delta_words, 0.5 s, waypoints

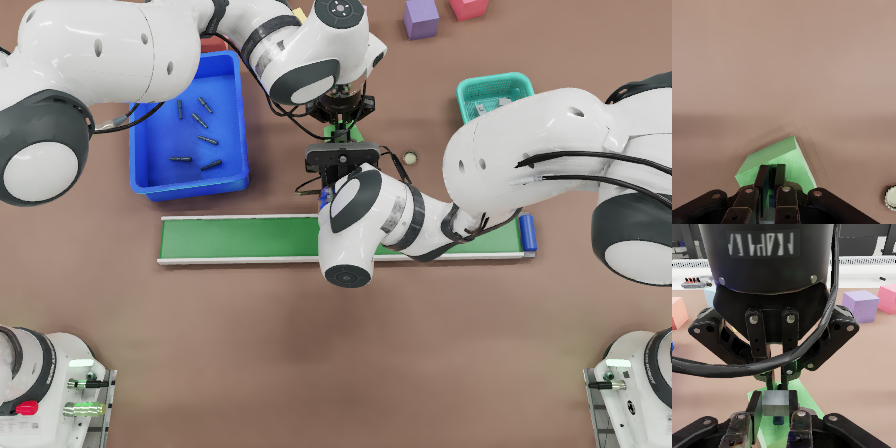R -7 952 517, -3 44 90, 100 0 4, 23. L -7 967 559, 0 100 6, 100 0 4, 8. Camera 1038, -2 94 34, 100 2 0

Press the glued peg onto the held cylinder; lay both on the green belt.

R right 1 up 32 near 13 tipaway 0 close 23 L down 6 near 1 tipaway 0 close 8
